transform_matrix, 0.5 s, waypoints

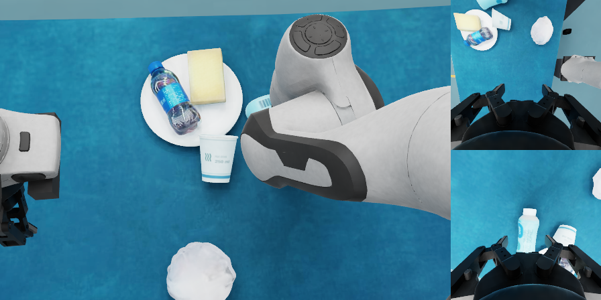R 453 -135 104, 0 0 -100, -37 93 0, 85. L 326 247 303, -3 0 -100, -100 2 3, 85. Camera 130 8 995, 32 -3 -95, -10 -99 0
right matrix: -0.931 -0.366 0.000 0.453 -0.366 0.931 0.005 -0.135 -0.002 0.005 -1.000 0.104; gripper: 0.085
left matrix: -0.025 -0.999 -0.030 0.326 -1.000 0.025 0.002 0.247 -0.001 0.030 -1.000 0.303; gripper: 0.085

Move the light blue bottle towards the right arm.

right matrix: -0.965 -0.262 -0.001 0.464 -0.262 0.965 -0.001 -0.126 0.001 -0.001 -1.000 0.085
